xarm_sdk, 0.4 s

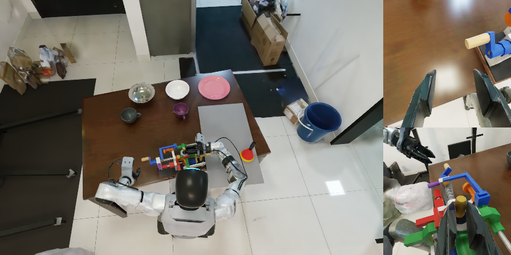R 312 44 173, -8 99 -13, 98 5 -20, 14. L 204 298 149, 78 -5 -62, -6 -100 0, 49. Camera -181 -16 1235, 51 3 -86, 7 -100 0
right.set_servo_cartesian([311.7, 44.3, 172.8, -124.1, -76.1, 38.0])
right.set_gripper_position(145)
left.set_servo_cartesian([203.7, 298.1, 149.2, 179.9, -51.7, -3.2])
left.set_gripper_position(517)

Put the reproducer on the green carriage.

right.set_servo_cartesian([310.1, 44.0, 170.4, -145.2, -83.0, 58.5])
right.set_gripper_position(0)
left.set_servo_cartesian([203.7, 298.1, 149.2, 179.8, -51.7, -3.1])
left.set_gripper_position(525)
